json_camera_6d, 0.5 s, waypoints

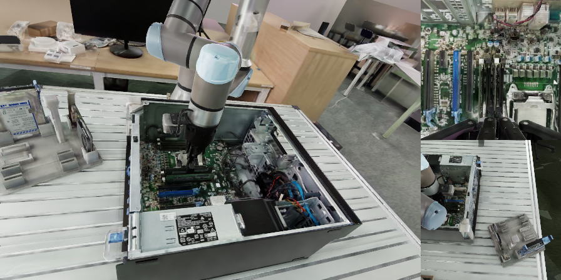R -56 76 595, -24 74 63, -24 -67 70, 1. Camera 506, 23 -74 -63
{"arm": {"position": [-0.056, 0.076, 0.595], "rotation": [-0.941, -0.014, -0.339, -0.242, -0.673, 0.699], "gripper": 0.001}}

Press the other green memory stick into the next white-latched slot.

{"arm": {"position": [-0.056, 0.079, 0.598], "rotation": [-0.942, -0.015, -0.336, -0.239, -0.674, 0.699], "gripper": 0.000}}
